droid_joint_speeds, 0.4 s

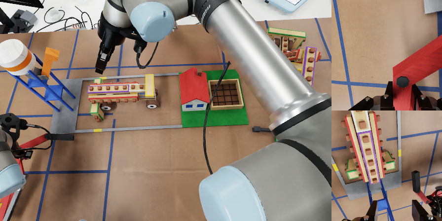R joints 115 -49 47 -90 -59 122, 592 208 290, -19 49 -85, -97 5 25, 47. L joints -55 -84 -141 -33 104 42, 357 541 100, 4 32 -95, -10 -94 -32, 24. Camera 192 -19 828, 41 5 -91, 0 -100 -5

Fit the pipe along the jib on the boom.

[0.02, -0.11, 0.21, -0.12, 0.00, 0.03, 0.46, -0.14, 0.04, -0.06, 0.11, 0.05, -0.01, 1.00]
